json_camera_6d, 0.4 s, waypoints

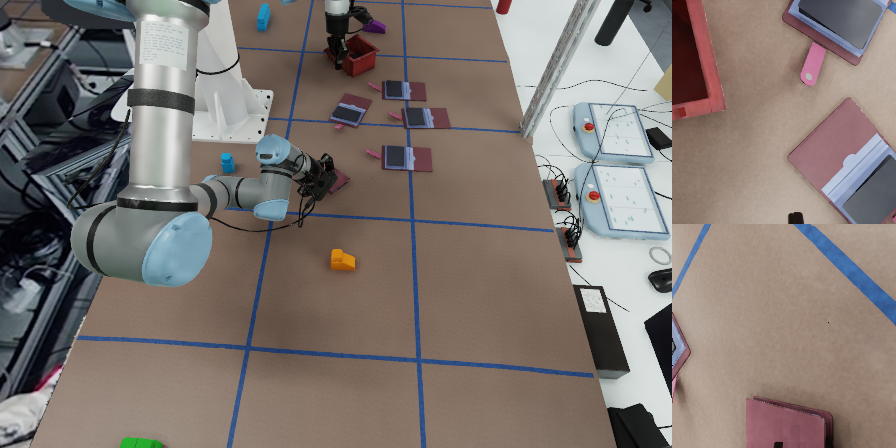R -26 -122 1287, 40 16 90, -60 79 13, 31. L 8 -537 1487, 3 73 68, 40 61 -68, 0. Camera 1001, 1 -59 -81
{"right": {"position": [-0.026, -0.122, 1.287], "rotation": [0.693, 0.592, -0.412, -0.600, 0.790, 0.126], "gripper": 0.031}, "left": {"position": [0.008, -0.537, 1.487], "rotation": [0.917, -0.287, 0.277, 0.398, 0.615, -0.681], "gripper": 0.000}}

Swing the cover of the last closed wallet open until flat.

{"right": {"position": [-0.020, -0.141, 1.275], "rotation": [0.693, 0.592, -0.412, -0.599, 0.790, 0.129], "gripper": 0.031}, "left": {"position": [0.012, -0.564, 1.507], "rotation": [0.894, -0.328, 0.305, 0.447, 0.629, -0.636], "gripper": 0.000}}
